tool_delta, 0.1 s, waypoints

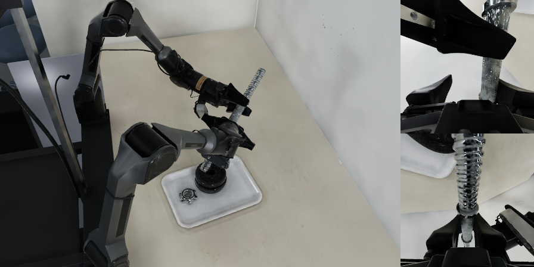R 83 847 824, 9 58 81, -85 -38 37, 25. L 128 789 849, 84 11 -54, 19 86 47, 84. Camera 994, 0 73 69, 100 0 0

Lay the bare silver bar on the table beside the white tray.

R488500493499495499475 L507510490496502501499
